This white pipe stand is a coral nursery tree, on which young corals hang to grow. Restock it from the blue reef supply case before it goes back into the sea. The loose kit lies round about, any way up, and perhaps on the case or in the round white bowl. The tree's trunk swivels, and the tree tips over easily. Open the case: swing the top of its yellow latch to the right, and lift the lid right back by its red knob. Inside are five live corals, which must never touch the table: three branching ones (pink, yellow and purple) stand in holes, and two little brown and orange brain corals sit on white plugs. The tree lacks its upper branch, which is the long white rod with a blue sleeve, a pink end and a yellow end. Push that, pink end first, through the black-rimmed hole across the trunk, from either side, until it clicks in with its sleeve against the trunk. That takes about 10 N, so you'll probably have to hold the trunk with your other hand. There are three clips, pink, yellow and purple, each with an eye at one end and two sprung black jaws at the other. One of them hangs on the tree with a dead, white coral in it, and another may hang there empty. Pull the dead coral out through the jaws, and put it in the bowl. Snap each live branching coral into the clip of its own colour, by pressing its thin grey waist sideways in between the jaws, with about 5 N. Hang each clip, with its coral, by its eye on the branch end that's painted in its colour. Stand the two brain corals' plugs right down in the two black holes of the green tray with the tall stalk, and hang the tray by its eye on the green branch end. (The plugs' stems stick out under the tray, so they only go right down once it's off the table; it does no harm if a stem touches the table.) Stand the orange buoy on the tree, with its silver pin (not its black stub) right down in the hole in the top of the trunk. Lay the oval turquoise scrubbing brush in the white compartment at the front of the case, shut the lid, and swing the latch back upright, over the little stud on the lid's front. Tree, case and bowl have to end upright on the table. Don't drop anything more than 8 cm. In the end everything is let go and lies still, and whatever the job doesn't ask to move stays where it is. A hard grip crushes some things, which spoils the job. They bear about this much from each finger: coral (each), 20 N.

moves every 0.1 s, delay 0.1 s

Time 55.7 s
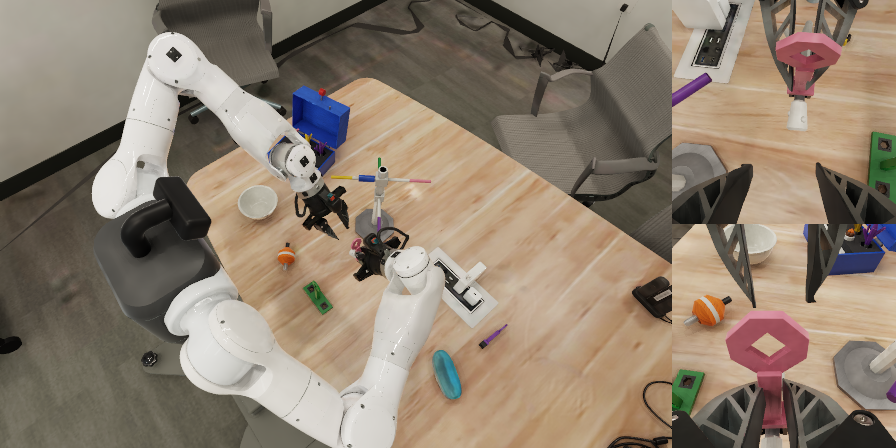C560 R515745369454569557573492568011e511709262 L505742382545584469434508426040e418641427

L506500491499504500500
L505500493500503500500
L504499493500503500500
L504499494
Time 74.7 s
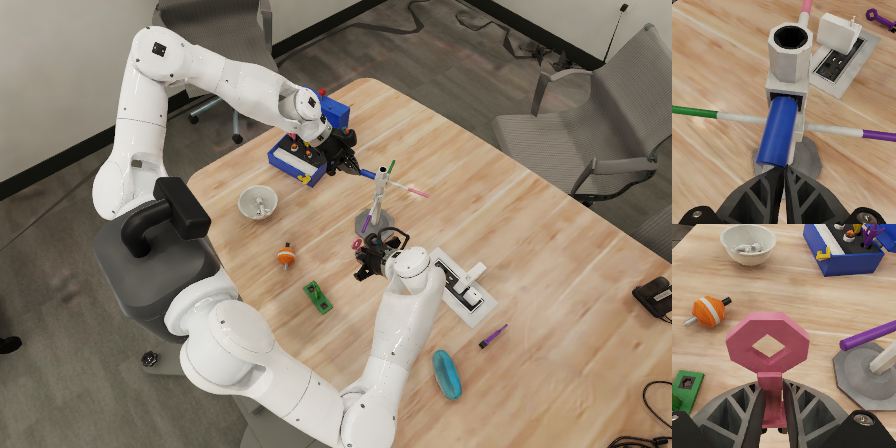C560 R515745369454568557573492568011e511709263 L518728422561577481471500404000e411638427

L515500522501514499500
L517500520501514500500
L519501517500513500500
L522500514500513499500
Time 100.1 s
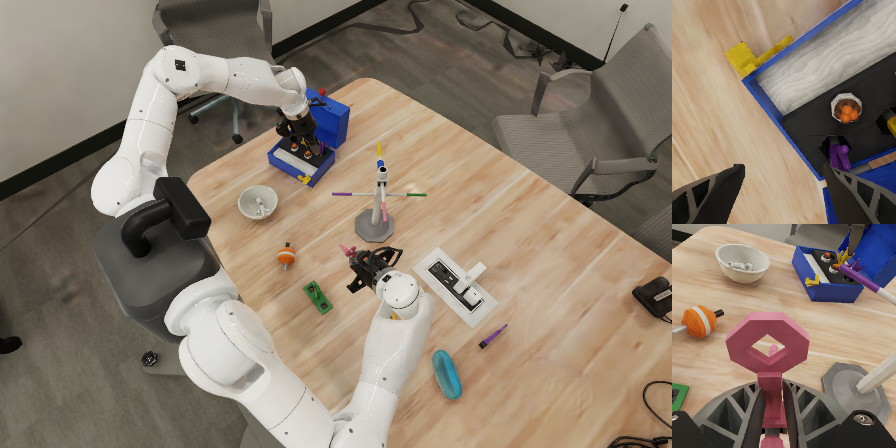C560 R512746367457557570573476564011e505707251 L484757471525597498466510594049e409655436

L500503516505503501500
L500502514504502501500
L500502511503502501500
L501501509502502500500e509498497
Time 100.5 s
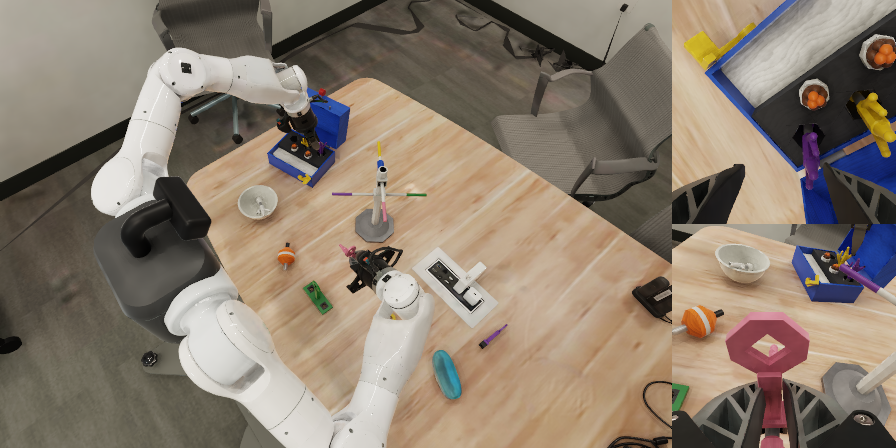C560 R512746367457557570573476564011e505707251 L485757477524597504469504595049e412655435

L500501507502501500500e509497497
L499501507502501501500
L501500507502501501500
L501501506502501500500
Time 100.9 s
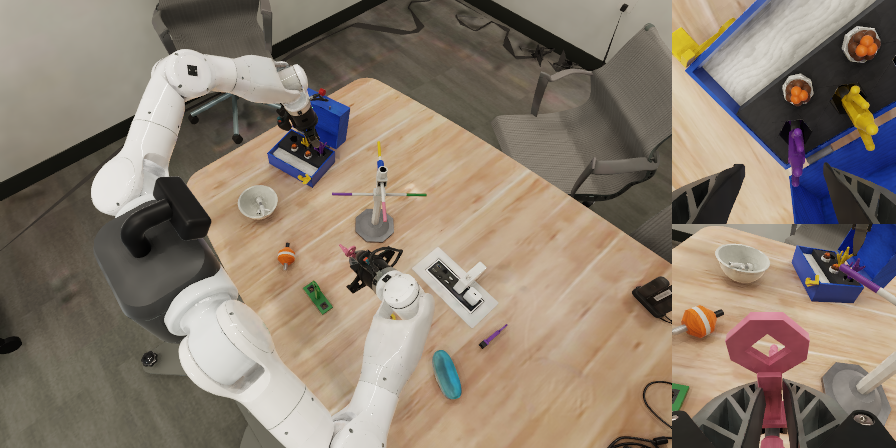C560 R512746367457557570573476564011e505707251 L485758480524597506471502596049e414655435

L500501505502501500500
L499501503
hold
hold
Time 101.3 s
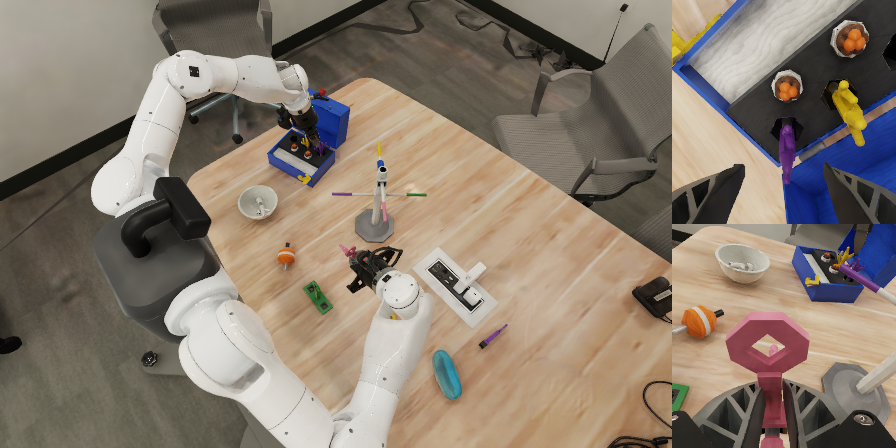C560 R512746367457557570573476564011e505707251 L485758481524597507472500596049e415656435

hold
R501497504501503501490e499501499
R504490513503510504490e496505499
R507482521505518508490e492509498
R513479524505524511490e488513497
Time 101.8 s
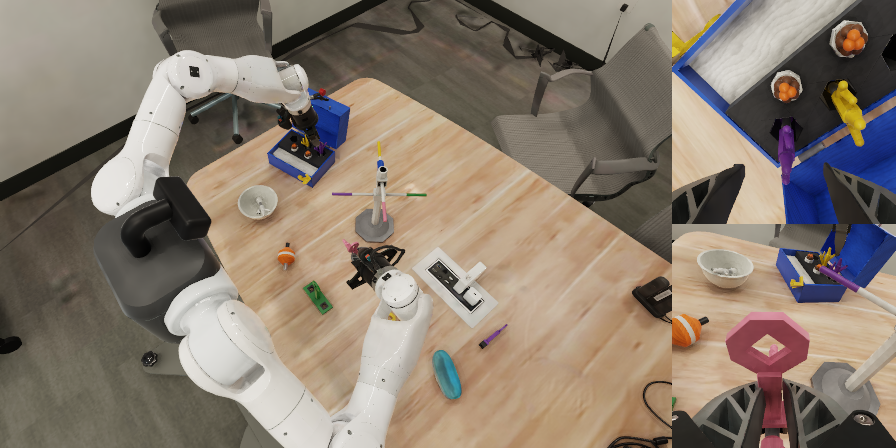C560 R515742371465552578583479551011e503709250 L485758481524597508472499596049e415656435

R519481519503528512490e485515496
R524486510501530511490e483515494
R524493499498529510490e482513492
R521500491496524509490e483511493
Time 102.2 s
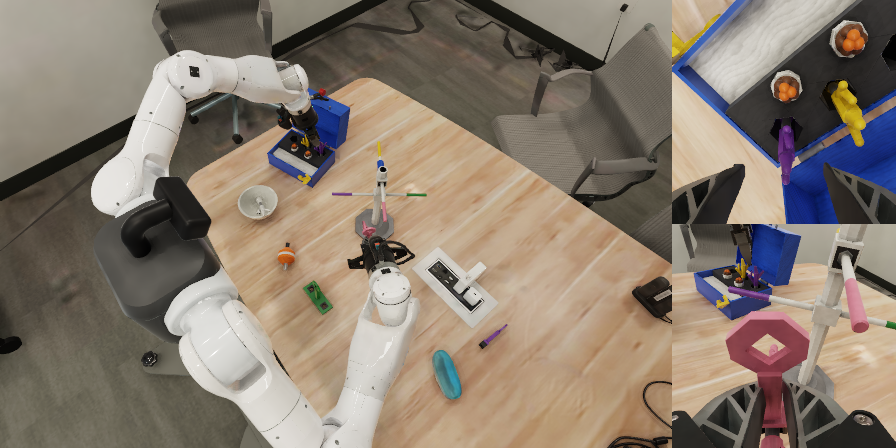C560 R525737376494548588599493510011e497714249 L485758481524597508472499596049e415656435

R515503488496518506490e486509494
R509503491497511503490e490505496
R502500496499504501490e495502498
hold
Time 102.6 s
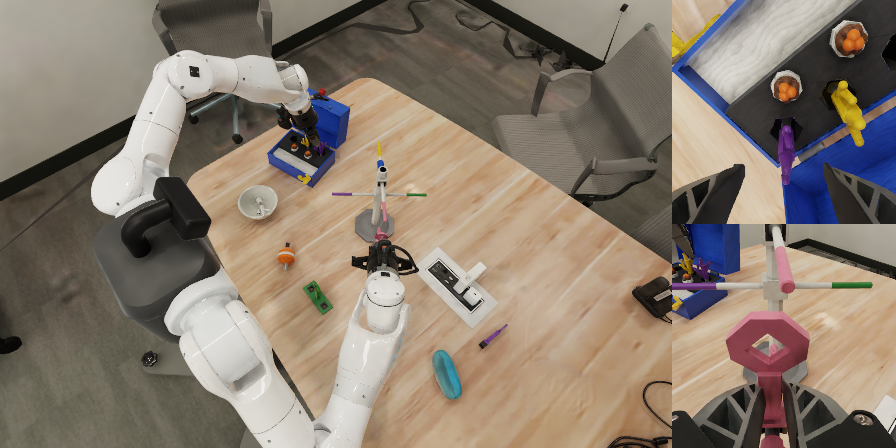C560 R530738372506552585600499493011e493717247 L485758481524597508472499596049e415656435

hold
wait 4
R501500505500498500504 L500506501500500500494
R503500510500497501500 L500511501500500500494
R506499513500497501500 L500515501500500500487
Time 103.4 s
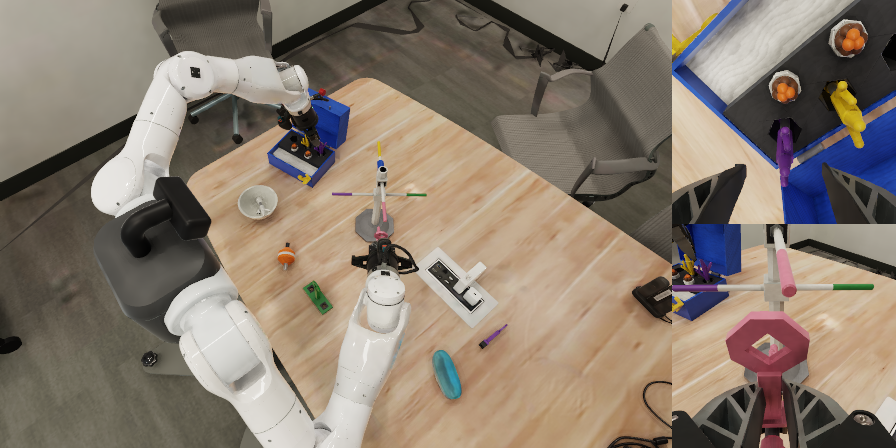C560 R530738374504551586600500495012e495717249 L485760482524597508472499596045e416657435

R506499513500497500500 L501514501500500500487
R505500509 L501510501500500500490
R504500508500498500500 L504510501
R503500509 L507511501
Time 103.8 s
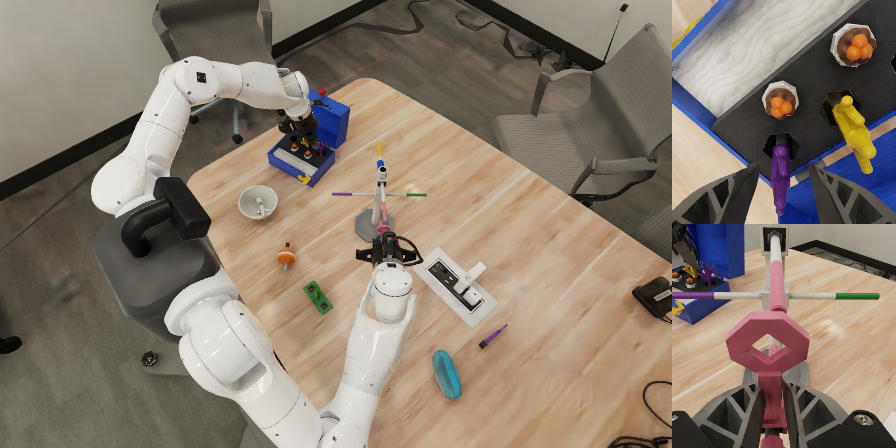C560 R531738377502551586600500498012e498718253 L484765483524597508472499596031e417660435

R504499511499498500500 L508513500
R502500508e509496507 L506509500
R502500507e507496504 L505510500
R501501507 L505511501
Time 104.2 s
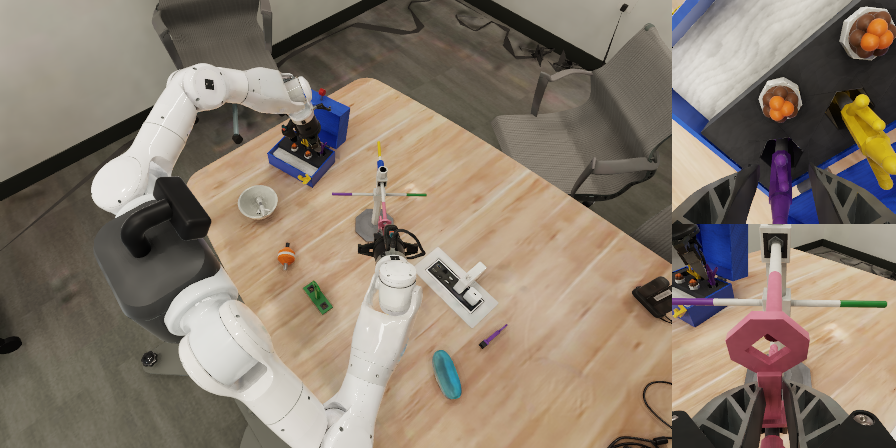C560 R532737381499552585600501500012e501718257 L486770483524597508472499596031e420664435

R501500506 L504511500
R501500508 L504509500
R502501511 L504508500
R501500513 L503505499500499499494
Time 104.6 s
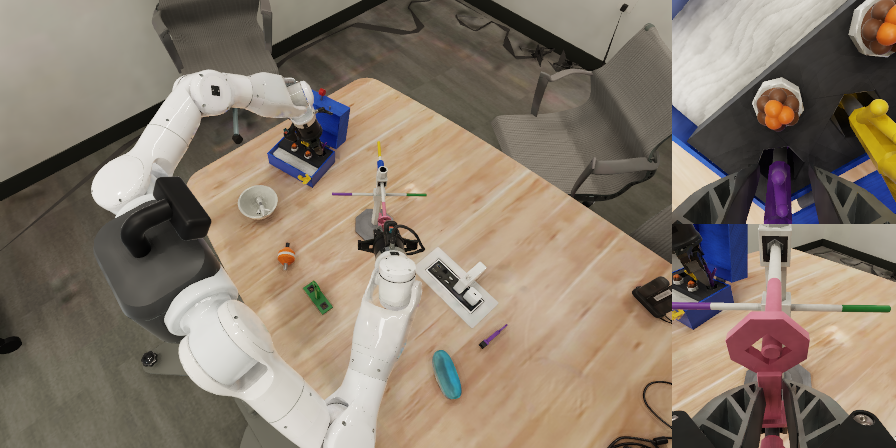C560 R532737384499552585600500501012e502718259 L487774483523597508472499596031e422668434

R501500514 L502501499500499499494
R501501512 L502499499500500499487
R501501506 L501499501500500500490
R502501502e503496499 L500499501500500500494
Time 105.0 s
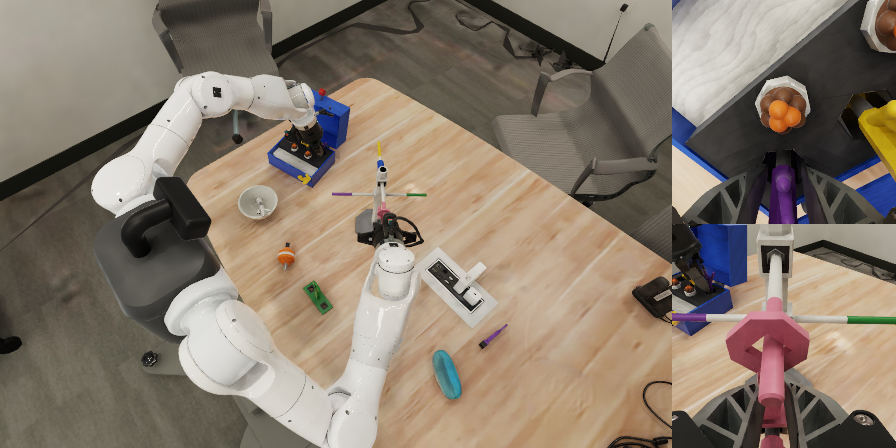C560 R532737389499552585600501501012e503720264 L488775483524597508472499596019e423669434

Re503495498 L501499500500500500492
R502500499 L501500500500500500494
L500500500500500500495
L500500500500500500495
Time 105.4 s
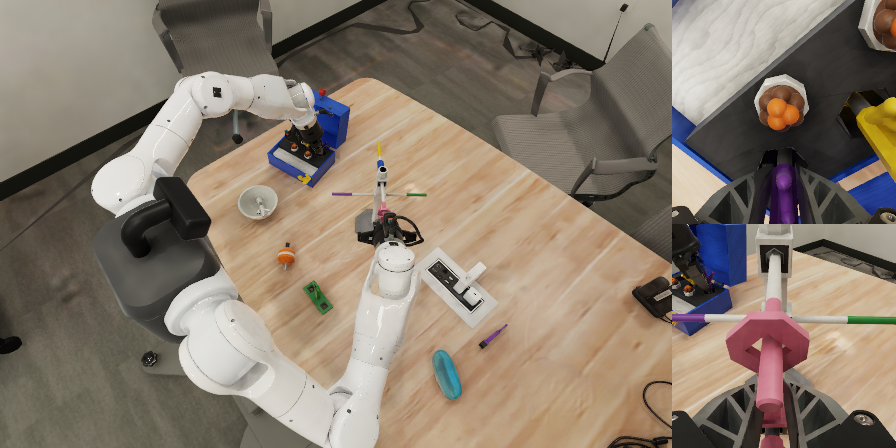C560 R532737390499552585600501500012e504719264 L488775483524597508472499596013e423669434

L500500500500500500495
L500495500500500500504
L500490500
L500486501
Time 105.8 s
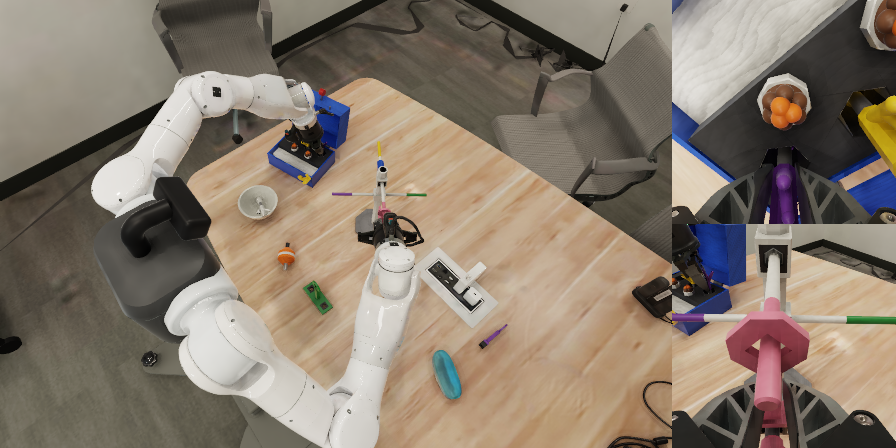C560 R532737389499552585600500500012e504719264 L489773483524597508472499596013e423667434

L499486501
L498486502
L498491502
L498491501
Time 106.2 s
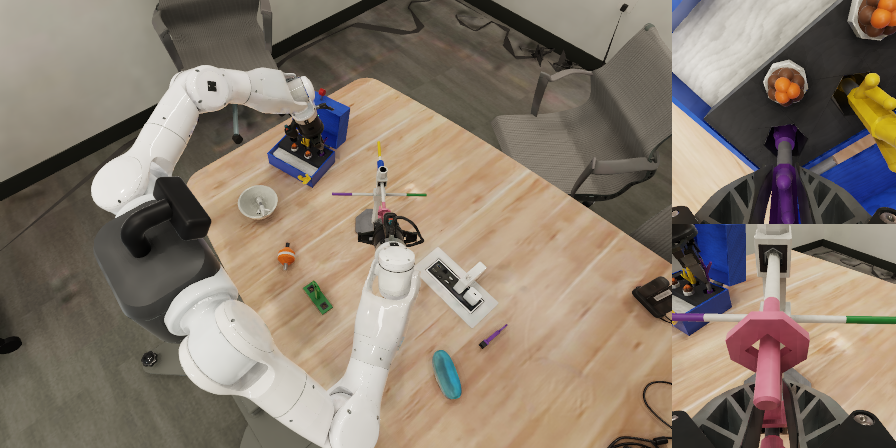C560 R532737389499552585600500500012e504718263 L489768483524597508472499596013e421664434

Re503494497 L498491500
Re504494497 L499489501
L498490501
L498491501
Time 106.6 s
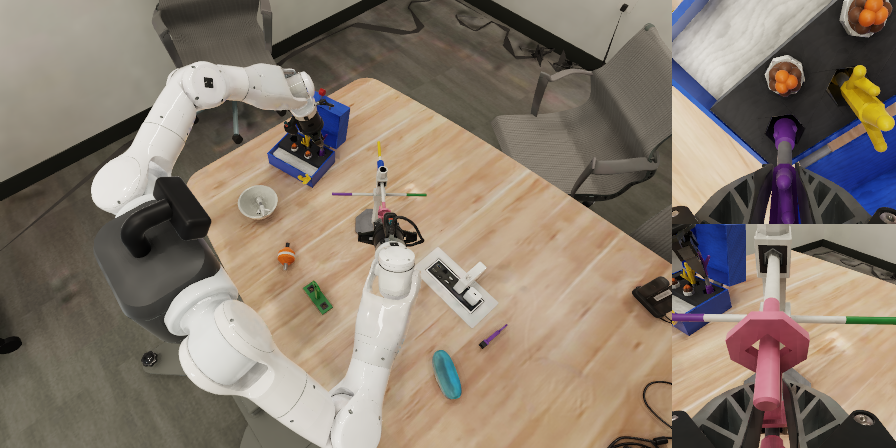C560 R533737389500552585600500500012e505717263 L489765483524597508472499596013e421662434

L498493501
L498494500
L498494500
L498494501
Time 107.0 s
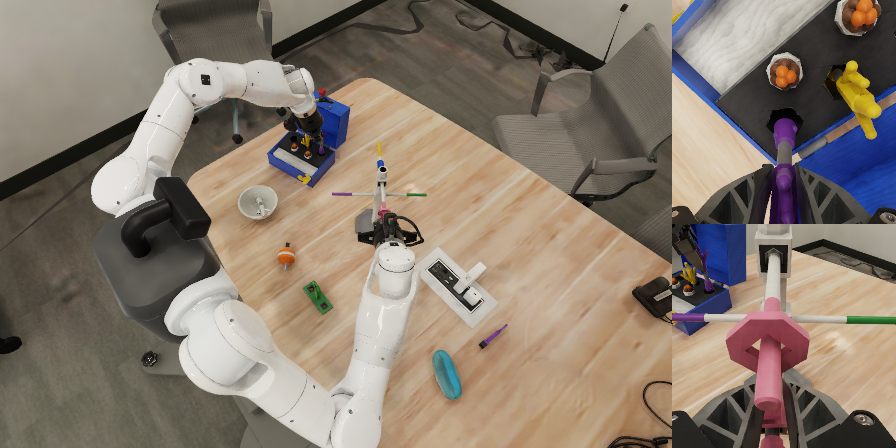C560 R532737389499552585600500500012e505717263 L489762483524597508472499596013e420660434

L498494501
Re503494497 L499495501
Re503494497 L499496501
L499496501
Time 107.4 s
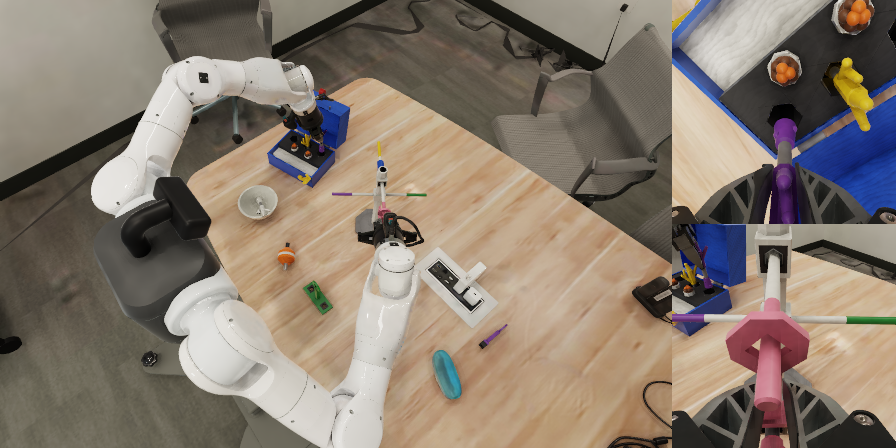C560 R532737389499552585600500500012e506716262 L489760483524597508472499596013e419659434

L499495501
L498495500
L498496500
L498496501e503494497
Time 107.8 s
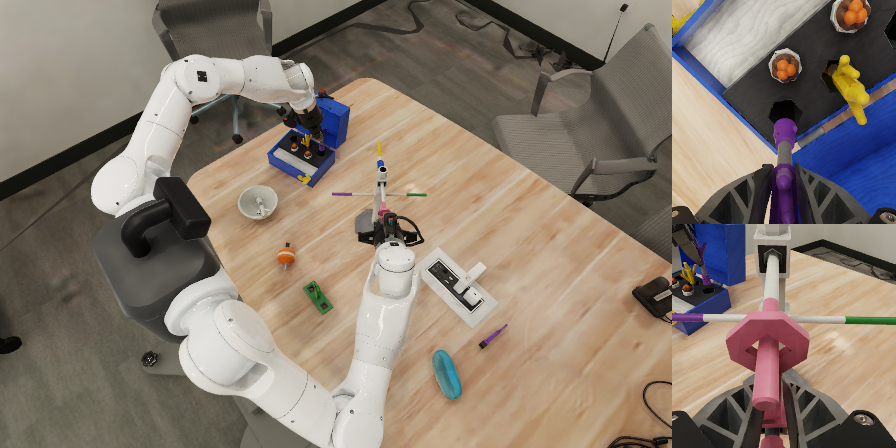C560 R532737389499552585600500500012e506716262 L489758483524597508472499596013e419657434

L498496501e503494497
L499495501
L500496500
L500496500
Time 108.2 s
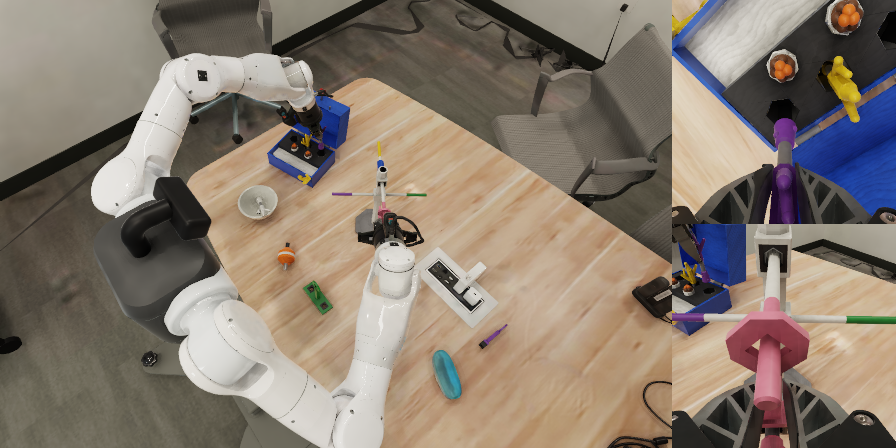C560 R532737389499552585600500500012e506716262 L488756483524597508472499596013e419656433

Re503495498 L500498500
Re503495498
hold
hold
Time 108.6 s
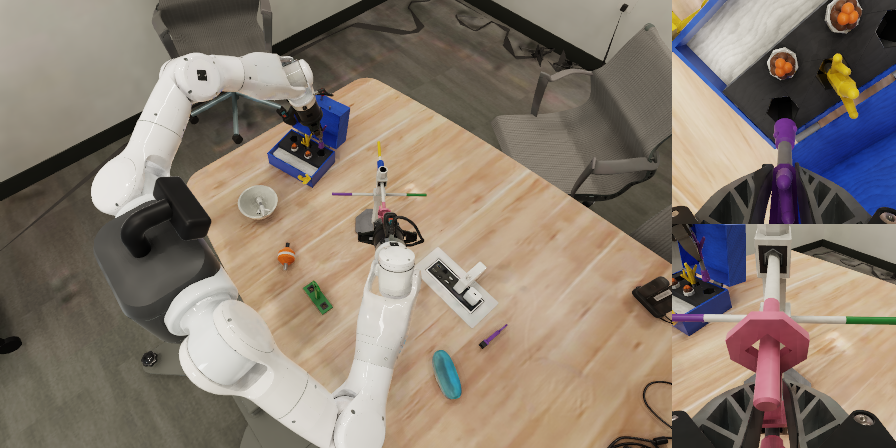C560 R533737389500552585600500500012e507715262 L489755483524597508472499596013e419655433

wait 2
R500502500
R500503500
R501503500500500500521
R501502500500500500521
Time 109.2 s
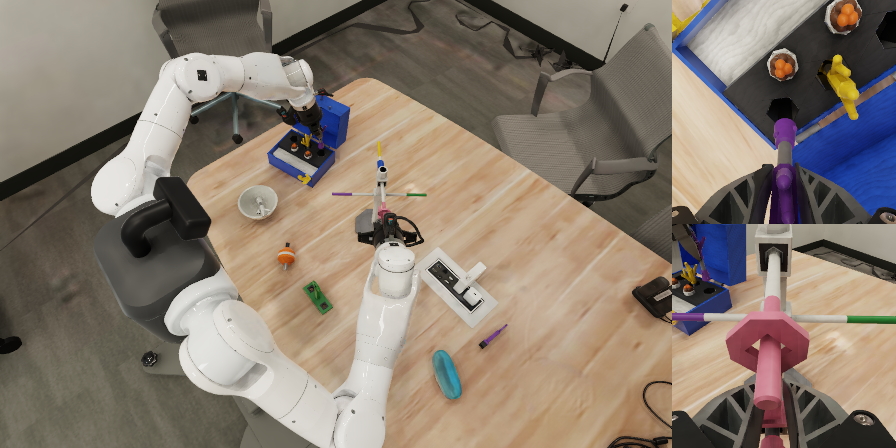C560 R533738390499552585600500501018e507715262 L488755483524597508472499596013e419655433

R500501500500500500514
hold
hold
hold
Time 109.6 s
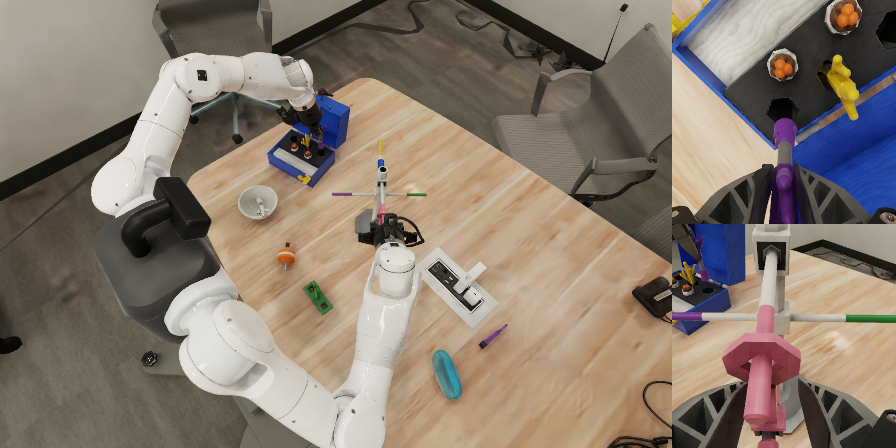C560 R533738390499552585600500500031e506714261 L488755483524597508472499596013e419655433

hold
R500496492
R501491484
R501482474
R500478467
R503486474495497496500
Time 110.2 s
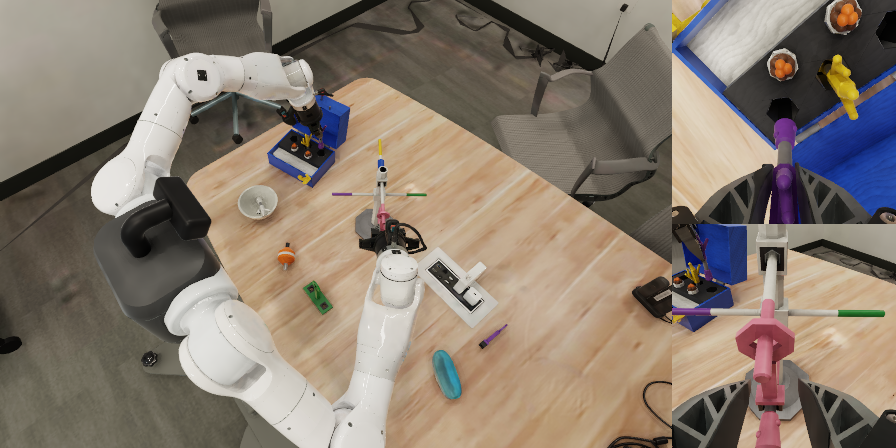C560 R533734381499552585600501500031e506710256 L488755483524597508472499596013e419655433

R505496485489493494500
R506494493488490494494
R510490494488489494494
R511484498488487495487
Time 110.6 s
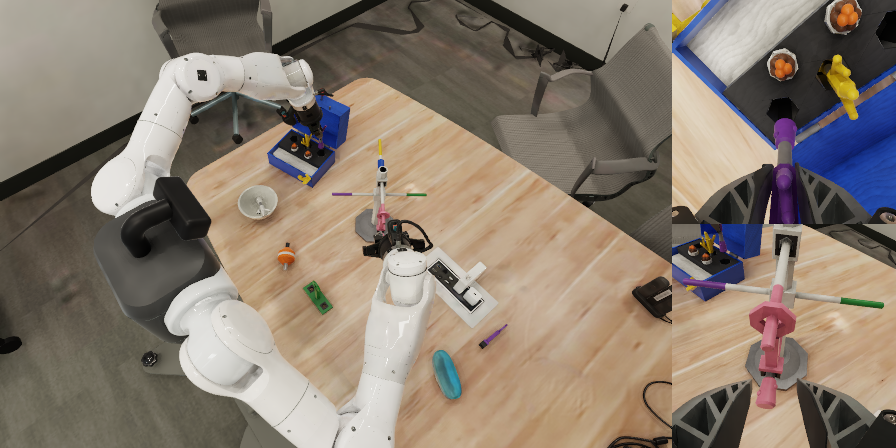C560 R534730374493566575599494515027e511701257 L488755483524597508472499596013e419655433

R512479503489486496487
R514477515489486498488
R516478523488487499490
R512485522493492500492
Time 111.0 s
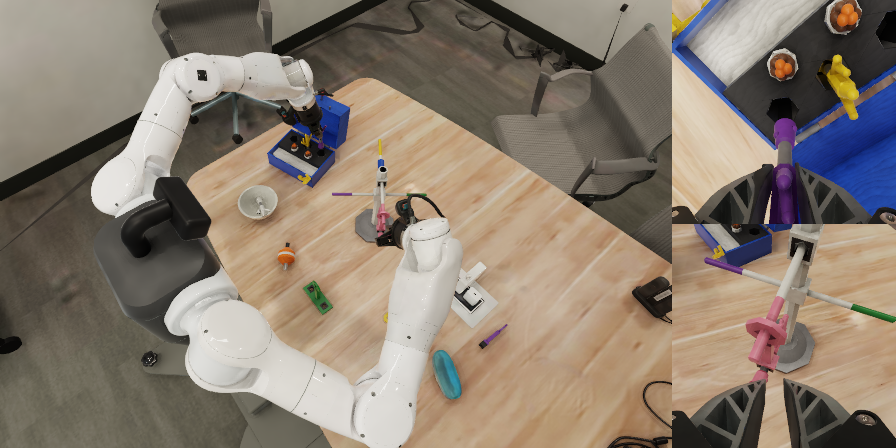C560 R538723379480578559593496537008e520694270 L488755483524597508472499596013e419655433

R509492517498497501495
R505499514499498502500e505489516
R504497515500497501500e505487515
R505497514500498501500
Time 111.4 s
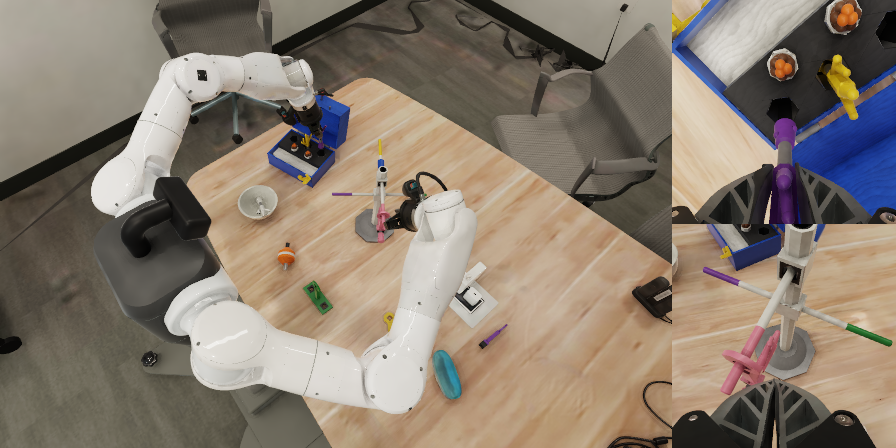C560 R541721385476579556591498541000e524689280 L488755483524597508472499596013e419655433

R504498514500498501500
R504498515500498501500
R503498512499498501500
R501502510500499501500
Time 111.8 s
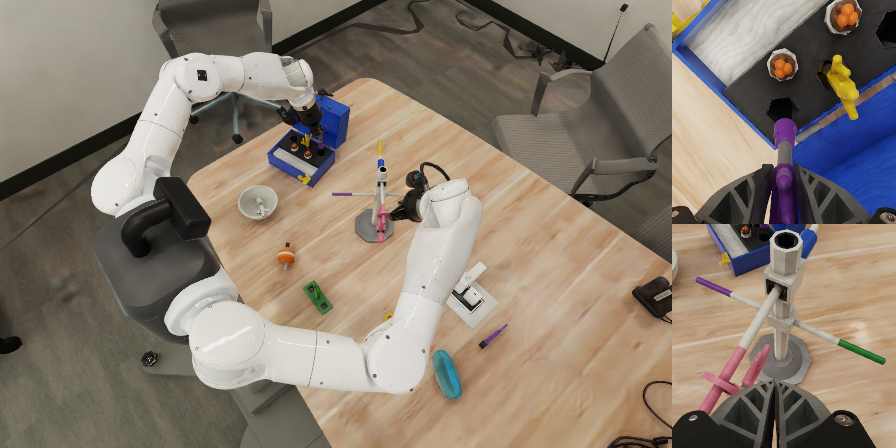C560 R542721390473579555590500544000e525687287 L488755483524597508472499596013e419655433

R499506511502499501500e500497506
R496508512503499502500e500499505
R497508512
R497505509501500501500
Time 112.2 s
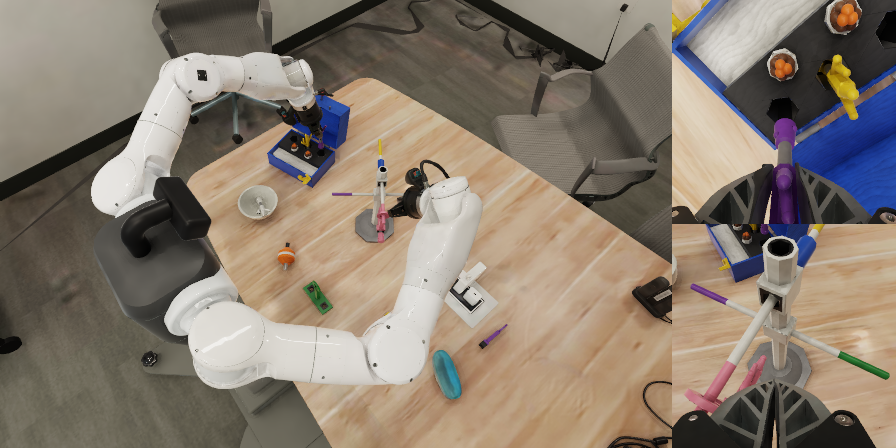C560 R542723394471577557589500545000e525686290 L488755483524597508472499596013e419655433

R496508507
R495509508
R492510509
R493508507
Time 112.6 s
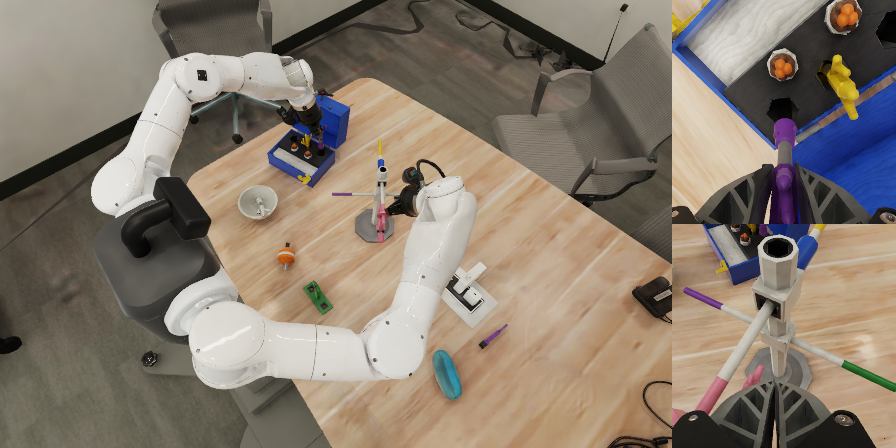C560 R540727398471577557589500545000e525688292 L488755483524597508472499596013e419655433

R490504503
R486501501
R485499500
R486499500
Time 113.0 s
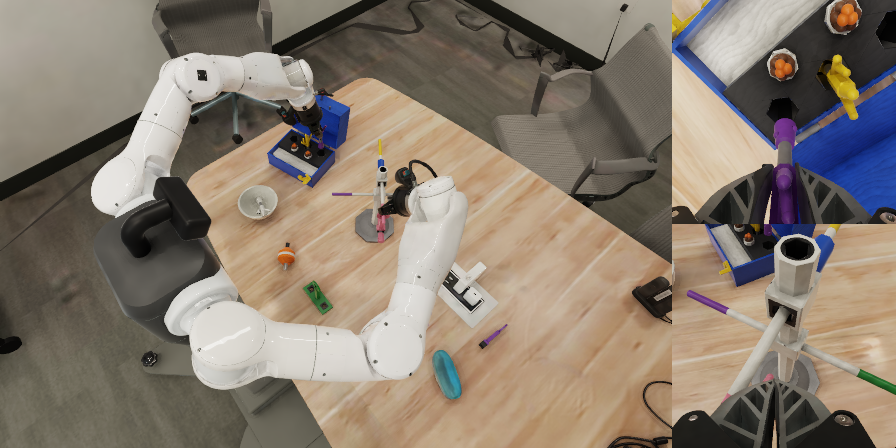C560 R536728399471577557589501545000e524690292 L488755483524597508472499596013e419655433

R486499500
R485500500
R485499501
R485499502
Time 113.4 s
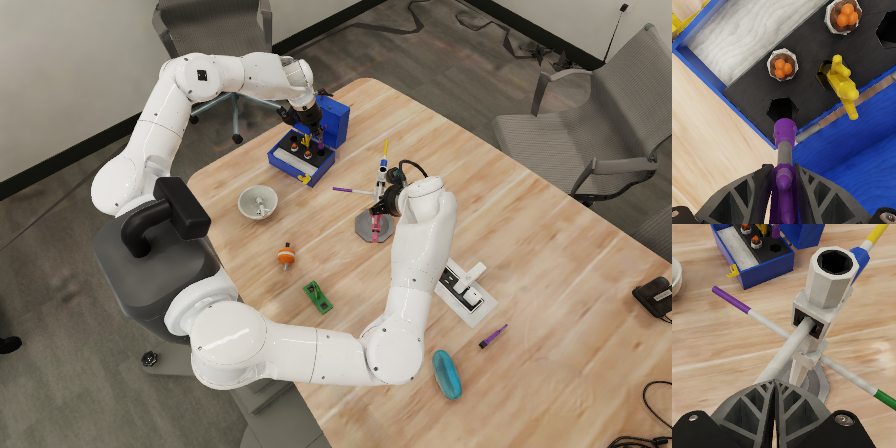C560 R531728399471577557589500545000e524691290 L488755483524597508472499596013e419655433

R486499503
R485499503
R495499500e501495497
R505499496e502492495
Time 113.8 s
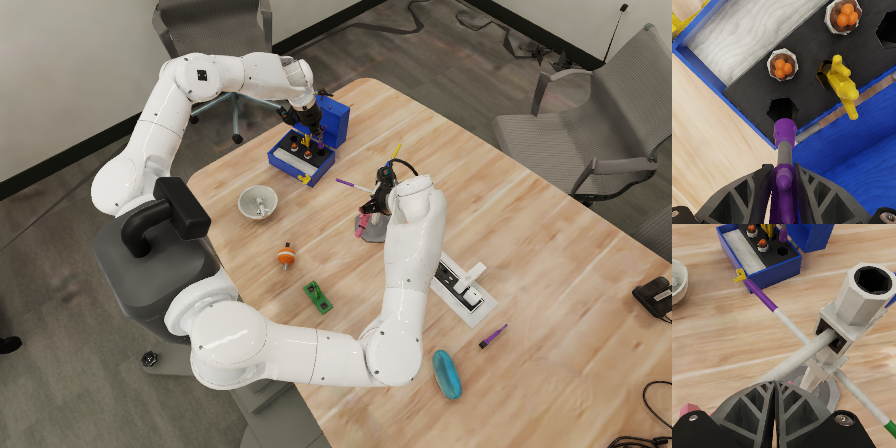C560 R525728400470577557589501545000e524692289 L488755483524597508472499596013e419655433

R509499496
R508494494
R509489490
R513481485
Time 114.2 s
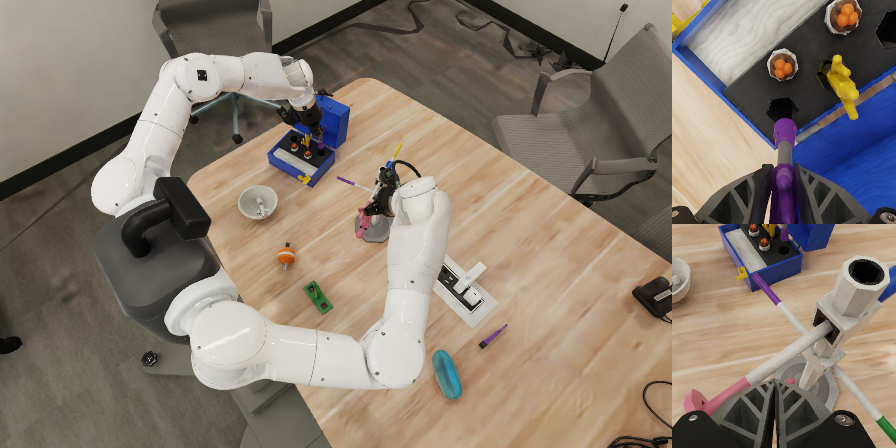C560 R528727398470577557589501546000e524689288 L488755483524597508472499596013e419655433

R512476483
R507482490
R501493498
R498499500
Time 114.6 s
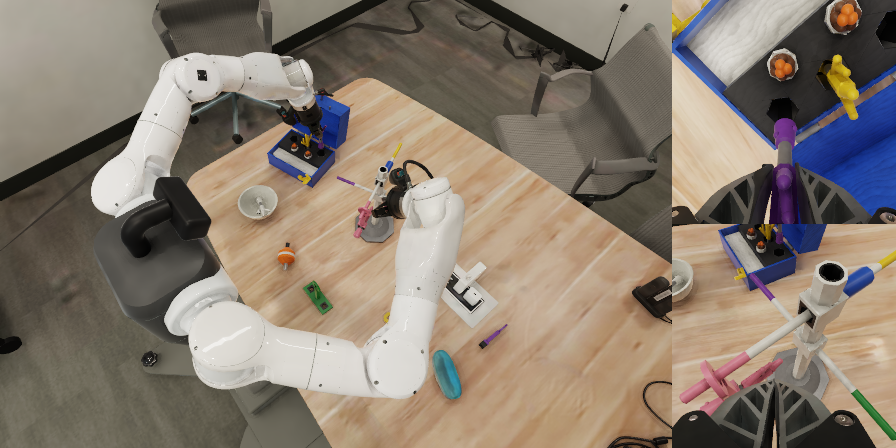C560 R532720392471577557589500545000e525686284 L488755483524597508472499596013e419655433

hold
hold
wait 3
R500500500500499500540
R500500500500499500540
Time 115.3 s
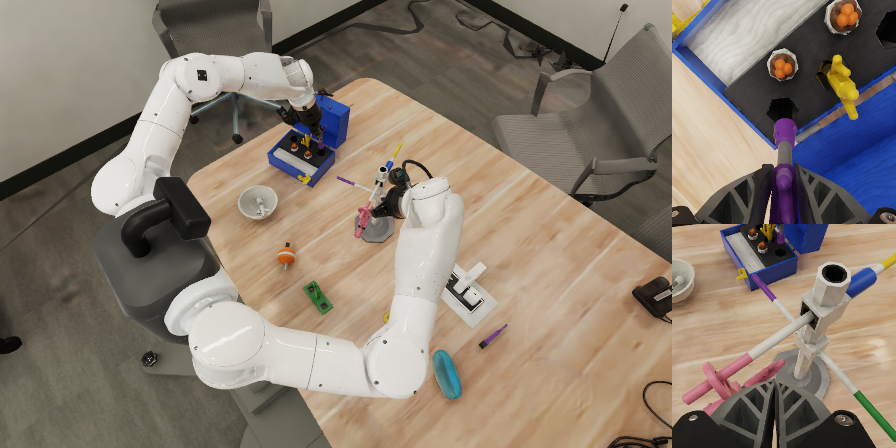C560 R531720392470576557589501546011e525686284 L488755483524597508472499596013e419655433

R501500501501500500538
R500500501501500500518
R500500500500500500507
hold
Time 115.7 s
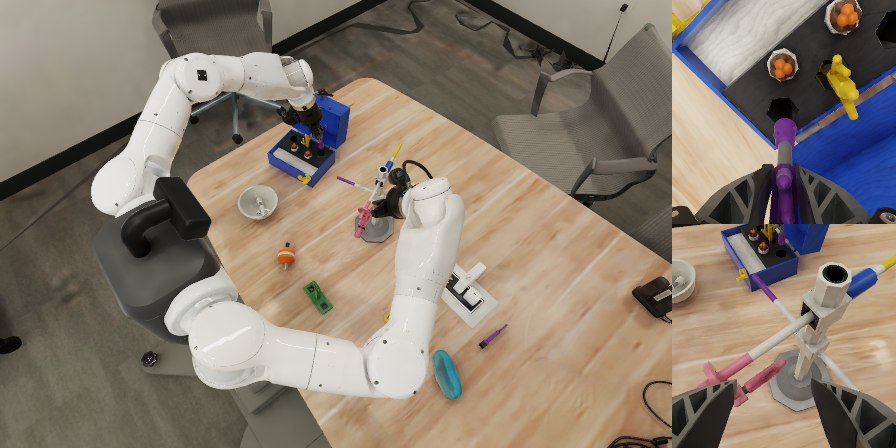C560 R531720392470576557589501546049e525686284 L488755483524597508472499596013e419655433

hold
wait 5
R502502500500501500500e500500499
R508505501500504501500e500499498
R517510500500509503500e500499496
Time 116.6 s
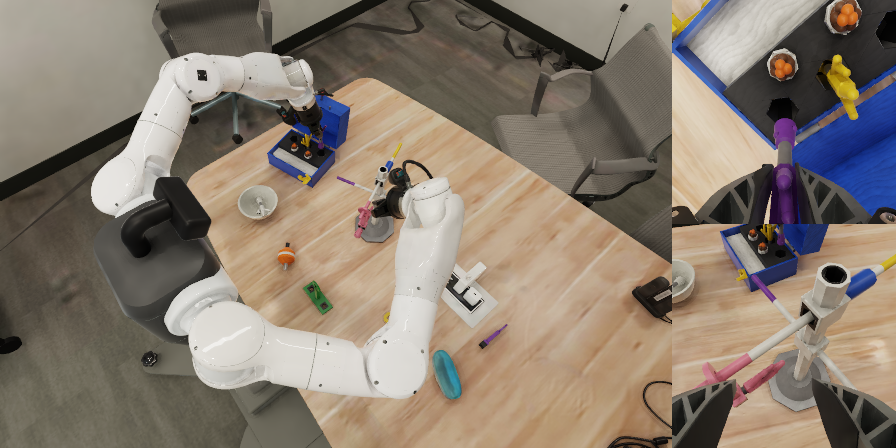C560 R532721393471576558589501545049e525686284 L488755483524597508472499596013e419655433

R527516498499514505500e500498494
R536522495498518506500e500497493
R545528490496522505500e500496492
R554533483495526505500e500496491
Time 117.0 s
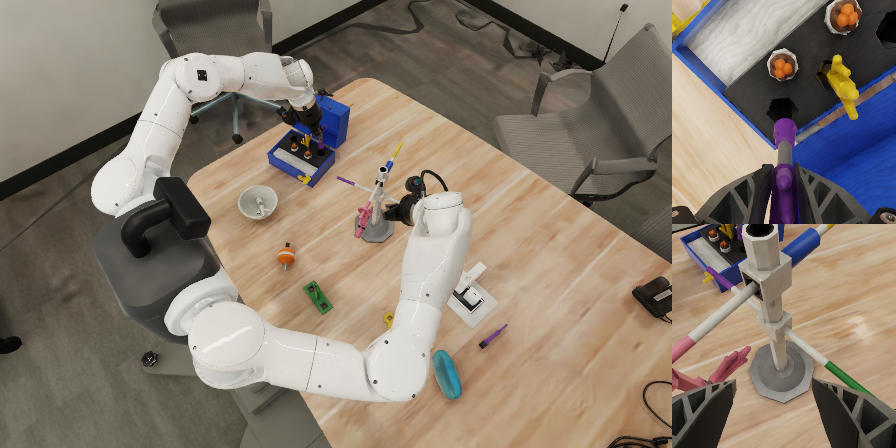C560 R543728392478575562597508525049e525685282 L488755483524597508472499596013e419655433

R560537474494529505500e499496490
R565540462492531505500e499496489
R566542451491532504500e499495489
R566542440489532503500e499495488
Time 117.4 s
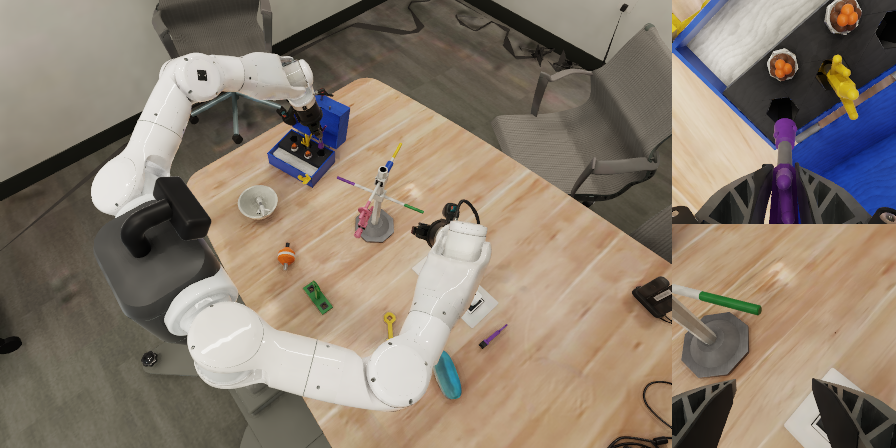C560 R571745377502581559596516476049e524683277 L488755483524597508472499596013e419655433

R561541430488531502500e498496489
R555536424488531501500e498496488
R546533421487529501500e498497489
R537527424487525501500e498497491
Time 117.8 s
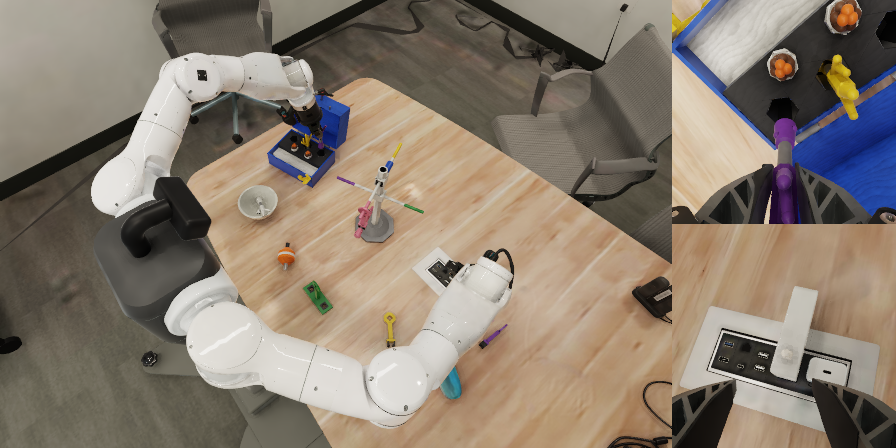C560 R591759351520589542578511439049e523682273 L488755483524597508472499596013e419655433

R528521430489522501500e498498493
R521515440491518501500e498498493
R514510454493513501500e499499496
R508505473496508501500e499499498
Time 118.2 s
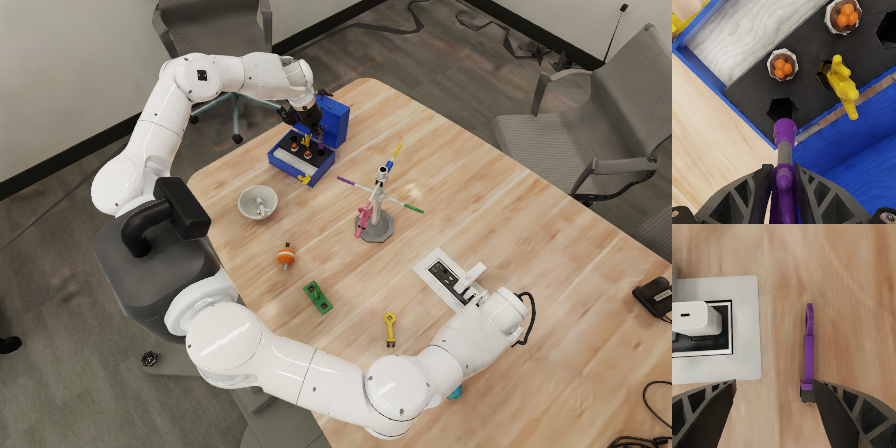C560 R601768324527594521557502418049e523681270 L488755483524597508472499596013e419655433

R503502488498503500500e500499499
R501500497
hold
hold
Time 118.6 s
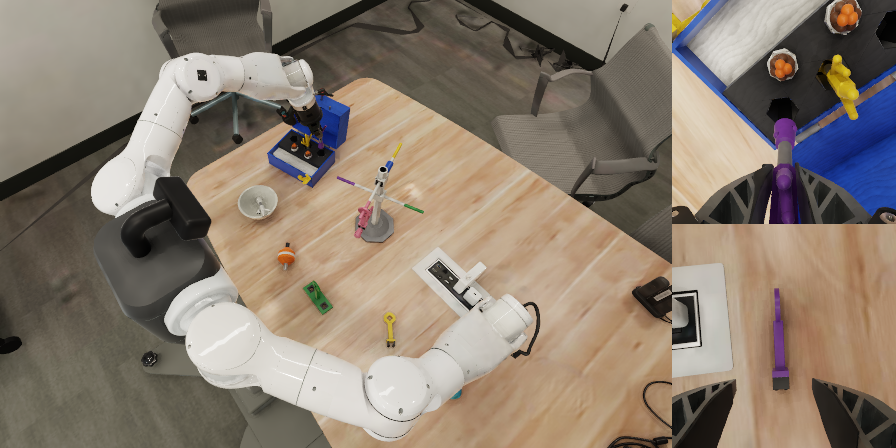C560 R602769319527595517554500416049e523681270 L488755483524597508472499596013e419655433

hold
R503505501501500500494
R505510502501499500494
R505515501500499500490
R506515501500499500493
